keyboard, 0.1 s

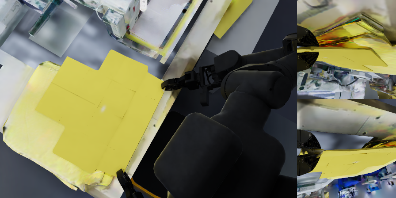R 74 1062 267, -90 42 -10, -43 -87 23, 9. L -120 1065 -119, -50 32 81, -33 -93 17, 10. Camera 1145, 0 98 19, 100 0 0

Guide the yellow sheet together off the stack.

R> d15 f1 w5 i1 j1 x9 L> d13 w6 x10
